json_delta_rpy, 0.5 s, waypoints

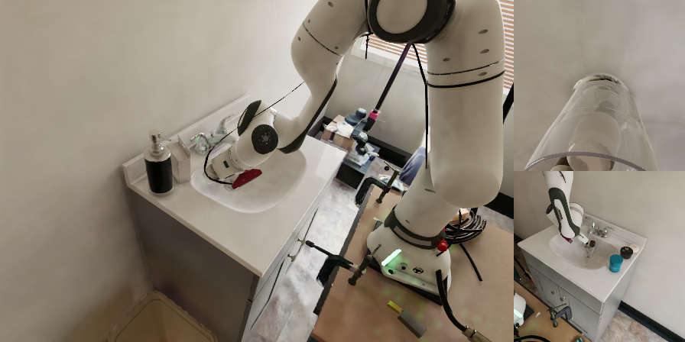R 568 35 -5, 51 -27 -82, 33 94 -11, 7. Camera 177 622 642, 31 -68 -66, -85 -51 13

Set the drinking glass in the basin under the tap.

{"arm": {"position": {"x": -0.2, "y": 2.4, "z": 0.2}, "rotation": {"roll": 0.2, "pitch": 0.1, "yaw": 0.0}, "grip": 0.26}}
